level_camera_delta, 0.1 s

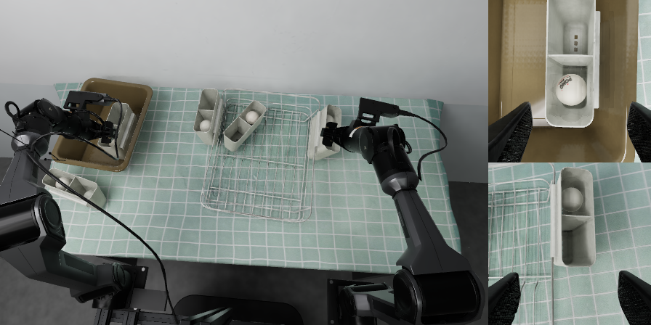R 240 695 368, -4 87 48, 98 14 -16, 74. L -391 751 417, 11 91 39, 99 -5 -15, 73. Camera 908, 0 92 40, 100 0 0

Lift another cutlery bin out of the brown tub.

R500500500500500500501 L491499498500501499501
